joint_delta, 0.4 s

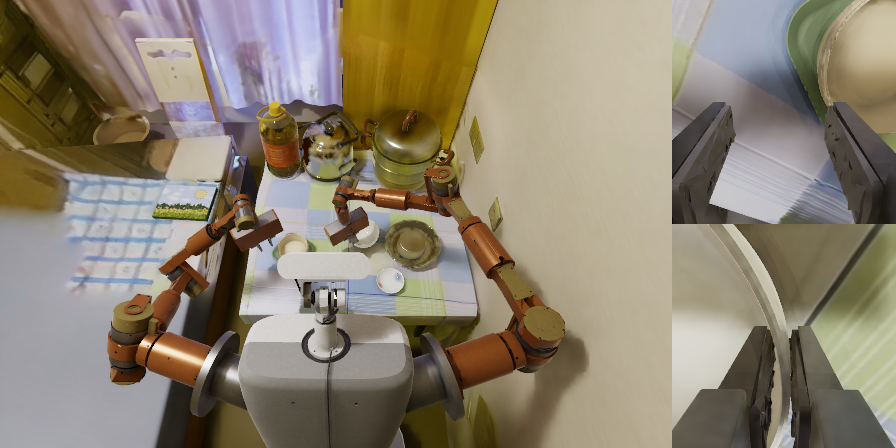R joints 20 89 -10 -50 84 77 -141, 524 -56 53, 8 -14 -99, -49 86 -16, 5. L joints 11 72 -52 -104 -53 119 -102, 446 248 146, 4 -6 -100, 50 -87 7, 32. Camera -181 -37 1265, 54 3 -84, 1 -100 -2

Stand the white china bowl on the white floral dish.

R521479498444511513529495 L500500500500500500500501
